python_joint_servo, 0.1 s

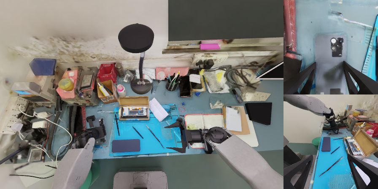R joints -13 -47 46 76 -30 23 60, 447 -167 181, 0 95 -31, 100 0 0, 89. L joints -2 8 -9 -74 33 44 -26, 516 245 13, 38 9 -92, 22 -97 0, 68. Torso joints -72. Base. Head 0 63. Camera 415 -54 774, 41 1 -91, -2 -100 -3
right.servo_j([-0.227, -0.812, 0.811, 1.332, -0.528, 0.397, 1.049])
right.gripper.move(0.089)
left.servo_j([-0.027, 0.146, -0.154, -1.288, 0.579, 0.767, -0.450])
left.gripper.move(0.068)
torso.move(-0.072)
base.move(0.000, 0.000, 0.000)
head.move(-0.001, 1.102)

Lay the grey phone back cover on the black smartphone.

right.gripper.move(0.090)
left.servo_j([-0.027, 0.146, -0.153, -1.296, 0.580, 0.781, -0.457])
left.gripper.move(0.028)
